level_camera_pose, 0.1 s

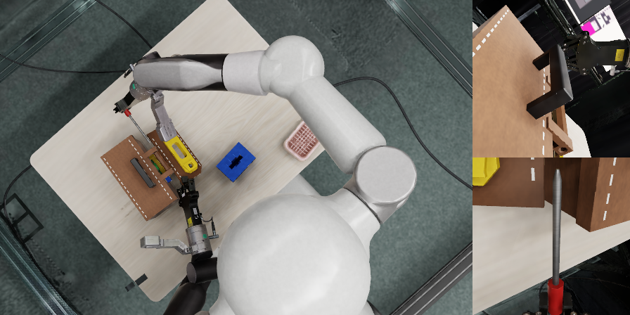R -310 1274 219, -49 86 -18, -69 -50 -52, 14. L -148 1298 16, -26 23 94, 45 -83 33, 5. Camera 1421, 0 100 6, 100 0 0
R423818305451586482431450448014 L463825254474523594545417533005

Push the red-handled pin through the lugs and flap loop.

R423818304451586482431450448000 L463824254474523594545417533000
